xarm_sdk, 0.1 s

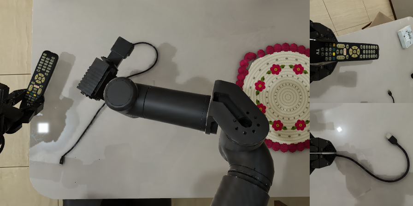R 388 -55 32, 0 0 -100, -53 -85 0, 4. L 366 184 75, 49 -20 -85, -37 -93 0, 48. Camera 305 -158 902, 4 -4 -100, -1 -100 4
right.set_servo_cartesian([388.1, -55.3, 32.3, 179.8, 0.0, -32.2])
right.set_gripper_position(33)
left.set_servo_cartesian([366.3, 184.3, 74.8, 179.9, -32.2, -21.8])
left.set_gripper_position(376)

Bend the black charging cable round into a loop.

right.set_servo_cartesian([378.1, -74.5, 32.1, 179.9, -0.5, -22.7])
right.set_gripper_position(0)
left.set_servo_cartesian([366.4, 184.4, 74.9, 179.8, -32.2, -21.8])
left.set_gripper_position(35)
